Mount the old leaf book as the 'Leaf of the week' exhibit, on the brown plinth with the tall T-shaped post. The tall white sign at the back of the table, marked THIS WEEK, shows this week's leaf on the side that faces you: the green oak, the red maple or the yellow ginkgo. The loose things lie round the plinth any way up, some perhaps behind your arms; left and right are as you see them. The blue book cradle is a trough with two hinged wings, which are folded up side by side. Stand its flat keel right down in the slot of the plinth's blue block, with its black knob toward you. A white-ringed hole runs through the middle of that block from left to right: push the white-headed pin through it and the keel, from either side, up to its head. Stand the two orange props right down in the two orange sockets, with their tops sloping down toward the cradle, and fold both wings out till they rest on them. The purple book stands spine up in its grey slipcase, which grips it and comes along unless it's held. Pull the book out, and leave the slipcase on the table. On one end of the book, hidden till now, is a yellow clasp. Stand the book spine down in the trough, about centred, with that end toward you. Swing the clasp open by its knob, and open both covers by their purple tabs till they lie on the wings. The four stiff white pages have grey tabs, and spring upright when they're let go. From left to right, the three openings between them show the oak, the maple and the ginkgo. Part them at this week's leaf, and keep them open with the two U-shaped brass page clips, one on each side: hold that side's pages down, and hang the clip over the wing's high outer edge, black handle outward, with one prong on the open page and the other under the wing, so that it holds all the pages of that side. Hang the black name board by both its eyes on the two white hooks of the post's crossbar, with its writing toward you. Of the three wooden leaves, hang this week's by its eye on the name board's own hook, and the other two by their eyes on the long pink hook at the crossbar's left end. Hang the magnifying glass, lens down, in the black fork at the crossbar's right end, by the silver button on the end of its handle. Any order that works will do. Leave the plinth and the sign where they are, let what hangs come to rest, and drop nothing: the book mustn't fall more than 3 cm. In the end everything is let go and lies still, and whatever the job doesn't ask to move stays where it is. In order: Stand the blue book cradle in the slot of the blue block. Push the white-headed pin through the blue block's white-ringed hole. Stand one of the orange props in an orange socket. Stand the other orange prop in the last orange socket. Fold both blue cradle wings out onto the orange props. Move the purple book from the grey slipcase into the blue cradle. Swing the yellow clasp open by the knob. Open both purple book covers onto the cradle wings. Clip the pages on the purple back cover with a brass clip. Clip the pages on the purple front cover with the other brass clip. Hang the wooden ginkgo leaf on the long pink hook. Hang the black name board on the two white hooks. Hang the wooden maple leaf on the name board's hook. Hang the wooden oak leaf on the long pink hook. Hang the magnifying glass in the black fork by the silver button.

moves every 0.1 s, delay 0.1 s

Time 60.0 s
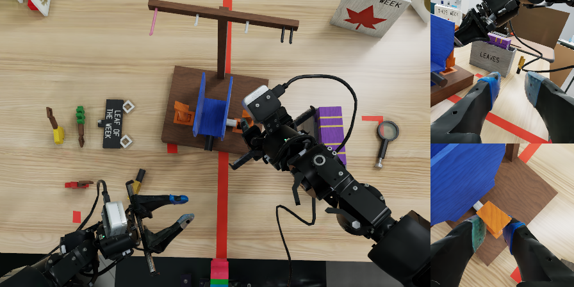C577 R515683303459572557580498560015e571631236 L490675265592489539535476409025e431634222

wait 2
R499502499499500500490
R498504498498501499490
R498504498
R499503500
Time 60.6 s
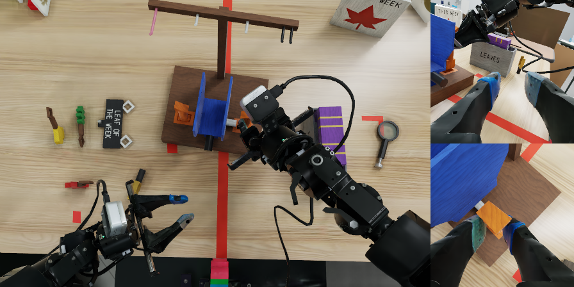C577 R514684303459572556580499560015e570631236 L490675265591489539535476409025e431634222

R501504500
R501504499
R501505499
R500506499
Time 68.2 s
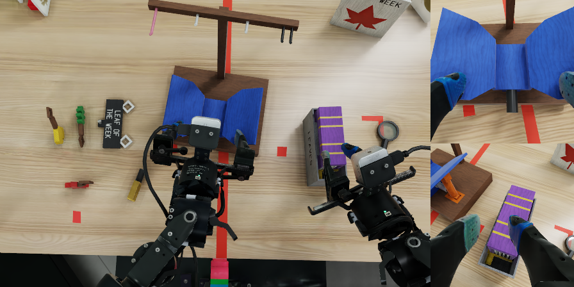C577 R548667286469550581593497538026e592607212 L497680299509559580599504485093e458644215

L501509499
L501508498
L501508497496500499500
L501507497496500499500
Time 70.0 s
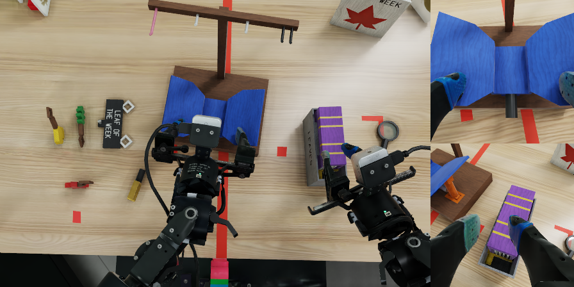C577 R548667286469550581593497538026e592607213 L497680300510558581599504486093e459644214

R501503504491503498535 L499492489498500500460
R502503510484506497521 L503478486501502499460
R503504515478509496505 L506467486505505499460
R502502518476510496500 L518475491510513500460
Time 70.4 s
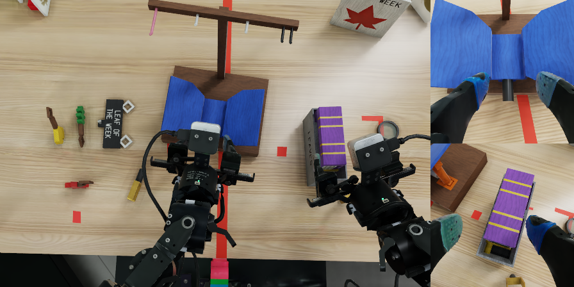C577 R550671287479571567595500530061e591610217 L498676294513562578598501482031e457644212

R500501519476510496500 L529487496513519501469
R501502519476510496500 L536497497514523501486
R502505518475510495500 L538500498513524500500
R503505517476509495500 L539500500513524500500
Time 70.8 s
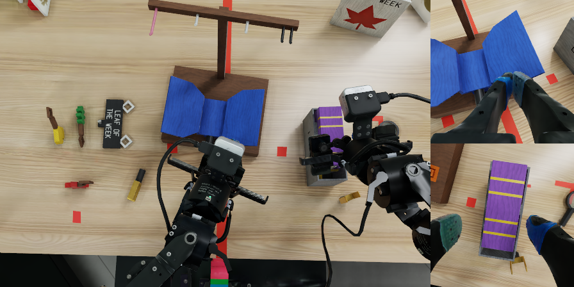C577 R550673292492593536599503516062e585617229 L511675291537549579589507454000e454643214

R503504517478509495500 L539500500514524500500
R504503512485507496500 L541501499514525500500
R502502509491504498500 L542502498513525501500
R502502503495502499500 L540503498512523502500
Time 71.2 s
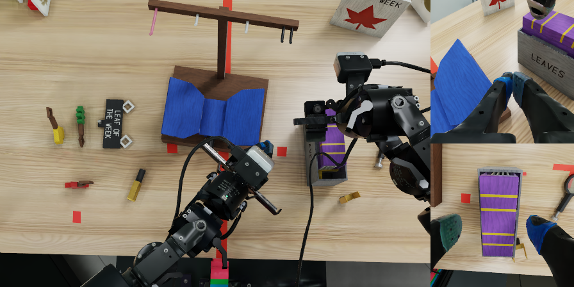C577 R551674297499599515600501506062e579620241 L527678291563537568568515429000e455644222

R501502501 L538500500513522501500
L528498500510516501500
L519498500507510501500
L511496500505506500500
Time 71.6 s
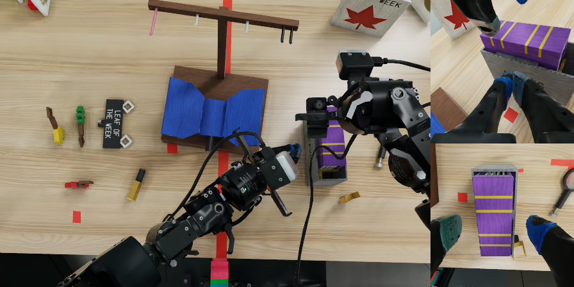C577 R551674297499599513600500505062e578620243 L538679291576531557552524418000e459643230

L506495499504503499500
L504494500503502499500
L504494499503502499500
L504493499503502499500
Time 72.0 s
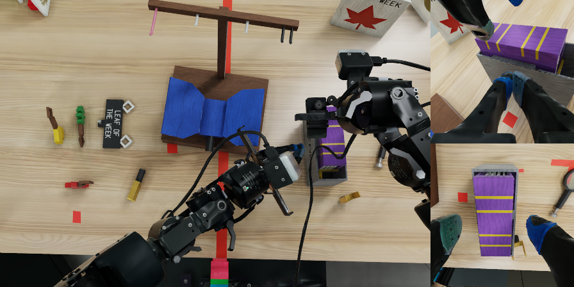C577 R551674297499599513600500505062e578620243 L538680291577531556551524417000e460643231

L504493499503502499500
L504495499
L502496500
L502497500
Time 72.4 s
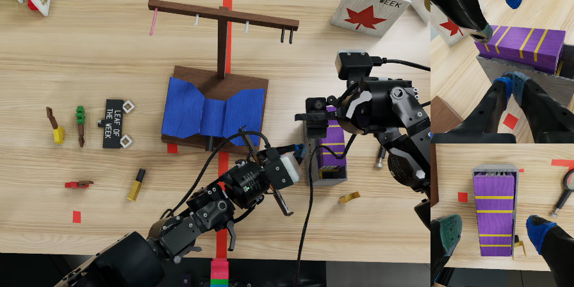C577 R551674297499599513600500505062e578620243 L539679291578530556550526417000e460643231

hold
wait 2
R500505501 L507498500
R500511501500500499500 L513497500501500500500
R500515501 L514500500
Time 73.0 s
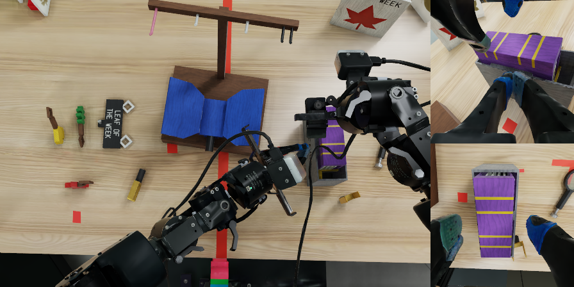C577 R551676298500599513600500505062e577620243 L542676291579527555549526417000e462643232

R500516500 L508507501
R500513499499500499500 L504508501
R501509499 L503506501
R500504500 L502504500e500498506
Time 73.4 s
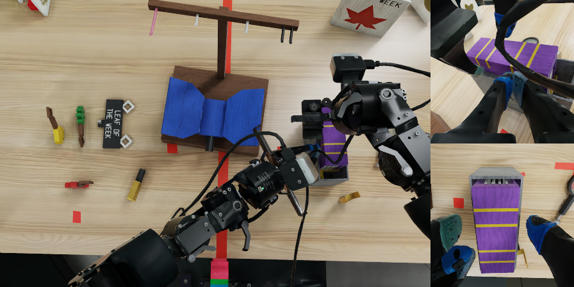C577 R551680299500599513600499505062e576622244 L545678291578528555549526417000e465643233

R501502500 L500503500e498498506
L499502500
L497503502
L497503502
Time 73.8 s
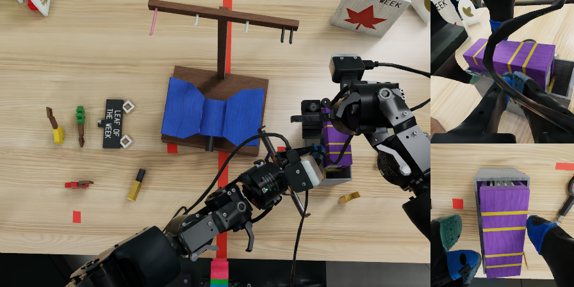C577 R551680299501599512600499505062e575622244 L546678290579528555548528417000e465642234

L497503501
L498501501
hold
hold
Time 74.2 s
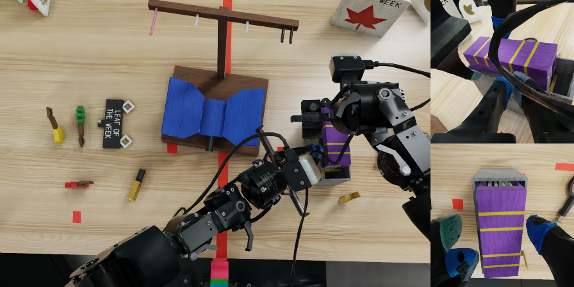C577 R551681299501599513600499505062e575622244 L546679291579528555549527417000e465642234

R500501499500500500460 L501501500
R500500499500500500460 L503501500
R499500500500500500460 L503503500
R499500500500500500460 L504502500
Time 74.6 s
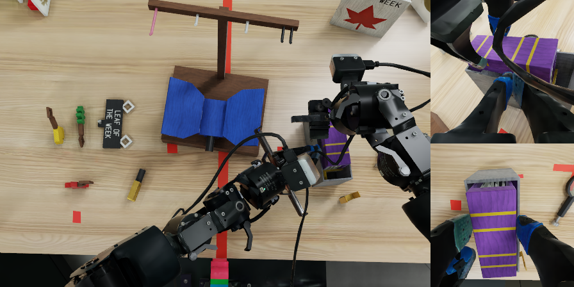C577 R552681299502599513600498505041e575622244 L545680291578529556549527417000e466642234

R499500499500500500460 L503502500
R499500499500500500460 L503502500
R500497499 L502500500e499498507
R499494499 L502500499e498498507
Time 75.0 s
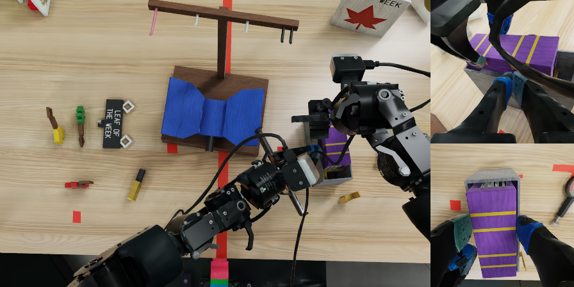C577 R552681299502599513600497505041e576621244 L546681291578528556550526417000e466642235

R498487500 L502499499
R497481501e507488504
R497477503e508486505
R497475504
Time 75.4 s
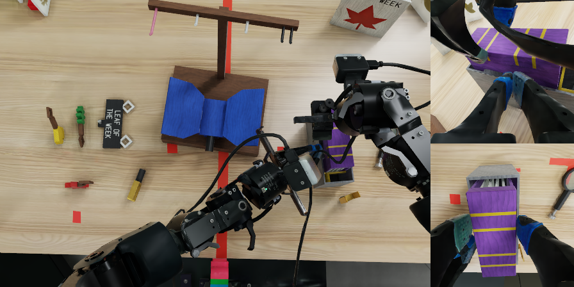C577 R552676297503599511600497506041e578619244 L546680291578528556550527418000e466642236

R498476504
R498476504 L500500499
R499475504
R499474505
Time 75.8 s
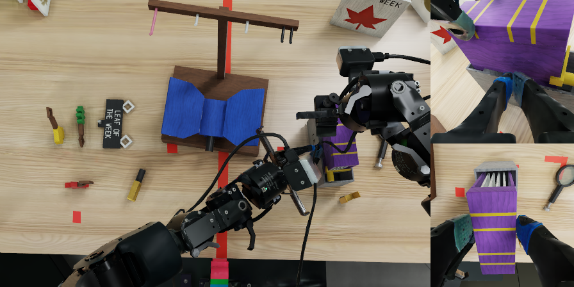C577 R552669297503599510600497506041e580615245 L546680291578528556549527417000e466641236

R499474506e507483505
R499475505e507481506
R499477504
R500479503
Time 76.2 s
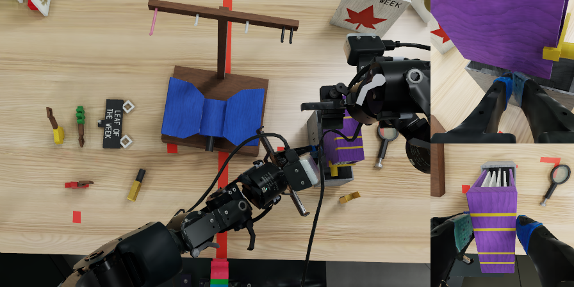C577 R551660298502599512600498506041e582610247 L546681291578529556549527417000e466641236

R499485502
R500489503
R500494502e503490502
R500495502e503491502
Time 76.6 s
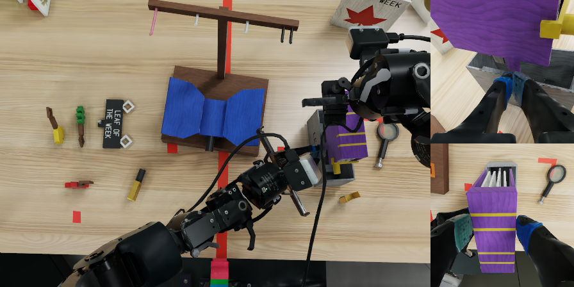C577 R551657298501599511600498506041e582608247 L546681291578529556549527417000e466641236

R500496502
R501497503
R501497503
R501497503
R501498502
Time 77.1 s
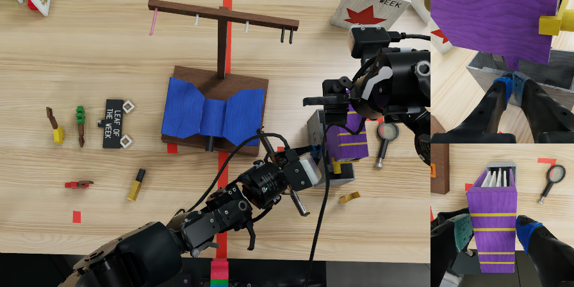C577 R551656298502599512600498506041e583607247 L546681291578528556549527417000e466642236

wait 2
R499498500504500502490 L498497500500500500540
R499497500509501503490 L497494500500500500540
R499496498517502505490 L486489499499499500540
R498496495522501507490 L475485499498499500530
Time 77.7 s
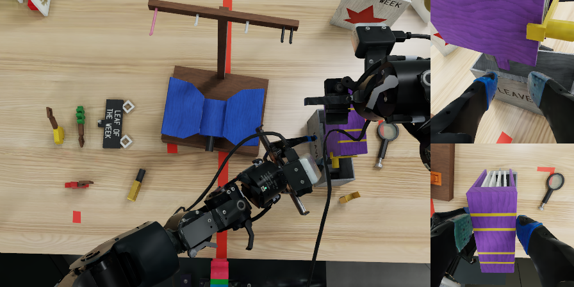C577 R551654299498596527600501504041e586606242 L544677291578528556549528417044e462642235

R498494493525501508490 L466480498490493499517
R498494493525501508490 L463475499483487497506
R497495492523502508490 L464469497480485495500
R496495491522502509490e506500462 L462470497479484495500
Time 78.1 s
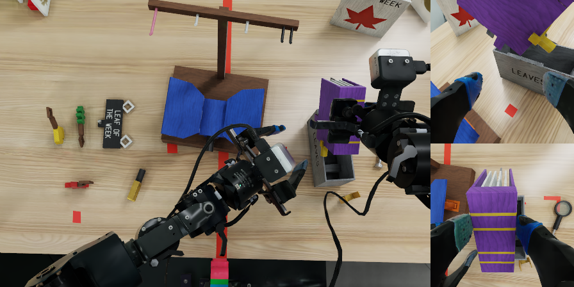C577 R550652298488579560599512503041e592606226 L529670291570540559562509422061e450641230

R494495488520503511490e503499465 L461469498479484495500
R493495486518504514490 L461470498478484496500
R492496483515504515490 L463470498479485495500
R491496483513505516490 L466471497480486494500
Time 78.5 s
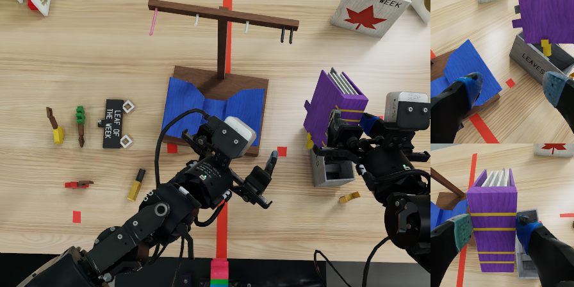C577 R547649294480556581595530503041e593605214 L514659289559556558577481440061e442640225

R490495481510506519490 L470475495480488492500
R488495480509506521490 L475475493482490490500
R488494479508506523490 L481479490483493488500
R487494478507506524490e483514463 L485479488483494485500
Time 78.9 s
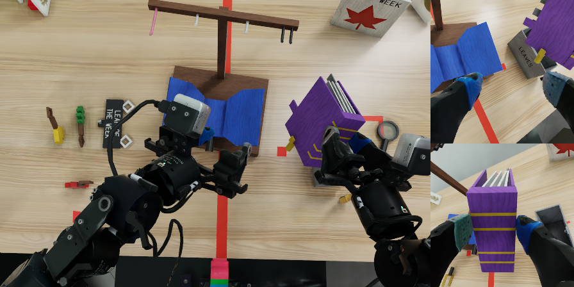C577 R543646286475537590583556501041e589607203 L504649286560563549580455459061e438638223

R487493477505506525490e478515460 L490482486484496483500
R487493476503507526490 L493484485486497481500
R487491476503507527490 L498486482486499479500
R485492475503506528490e475504467 L502487481487500477500e520508471
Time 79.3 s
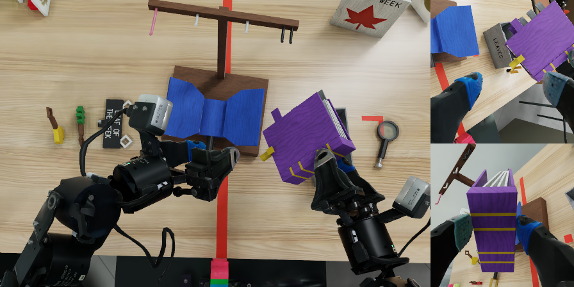C577 R538643278473521594558581499040e582611190 L501643279575554537564427476061e439638216

R485494474502506528490e472503467 L504487480488500476500e529509468
R487494474502507527490 L505487480487500474500
R486494474502506527490 L504489481488500476500
R485495474502506528490 L504491482488500479500
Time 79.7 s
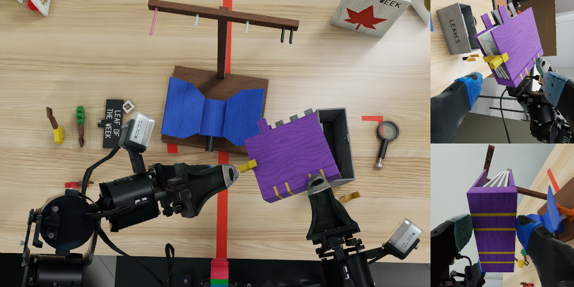C577 R531640268476506597522597499040e573611180 L504636271591529529534407488061e448640205

R486495476502506526490 L502494487491500485500e535503483
R487496477502505524490 L501496494495500490500e526502490
R491497483501503517490 L500500498497499496500
R494499489500502511490
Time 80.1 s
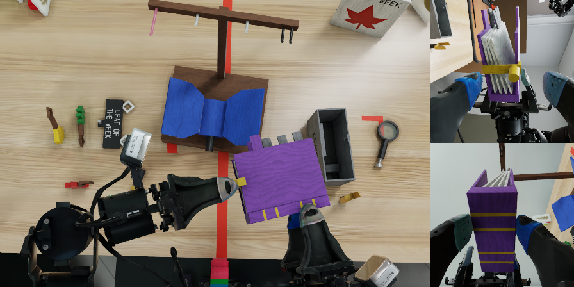C577 R526638260482497598491600502040e568611176 L505635267595517526519402496061e456641200

R497499495500501505490e505502504
R499500497e507502505
R498499498
R498499499
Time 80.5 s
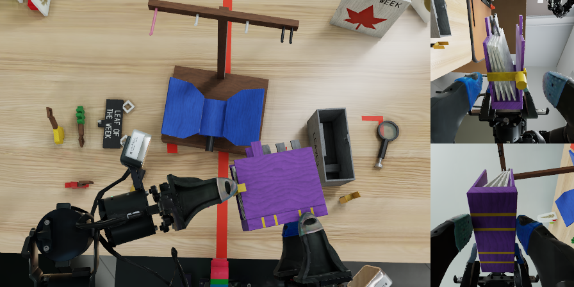C577 R526638259485497599487599501040e568611176 L505635267595517526519402496061e457641199

R499499499
hold
hold
hold
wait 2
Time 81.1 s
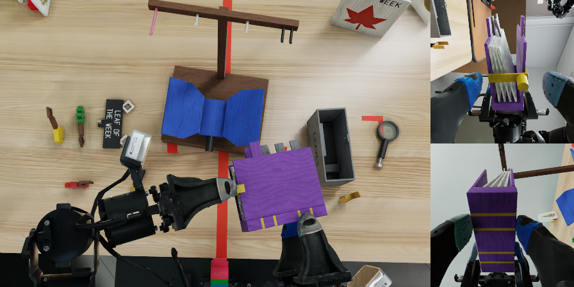C577 R526638258484496599486599501040e568611176 L505635267595517526519402497061e457641200

hold
L504502505499503498500
L508504509498505497500
L513504511498506497500
L516503509498506498500
L516503507499504499500
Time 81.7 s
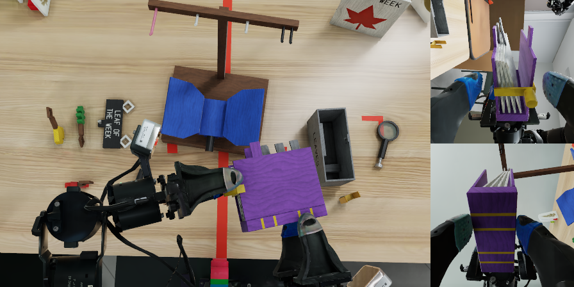C577 R526638258484496599486599501040e568611176 L509637270597514520515401499061e458643205

L515503506
L511502504500501500500
L507502503
L504502502
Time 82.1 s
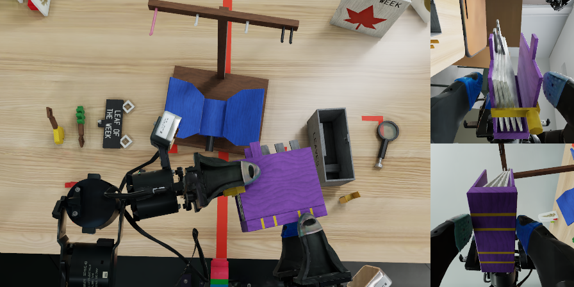C577 R526638258484496599486599501040e568611176 L513637271598513517514401500061e459643208

L502501501
hold
hold
hold
hold
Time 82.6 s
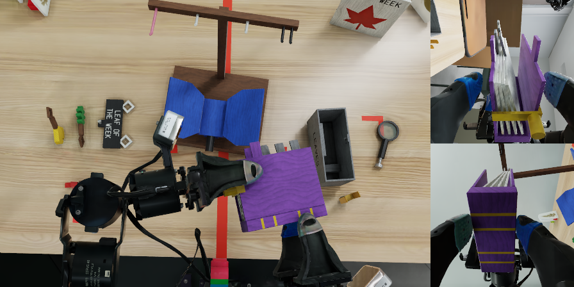C577 R526638258484496599486599501040e568611176 L514637272598514517514401500061e460644208

L500501501500500501460
L500501501500500500460
L500500500500500500460
L500501500499500500463
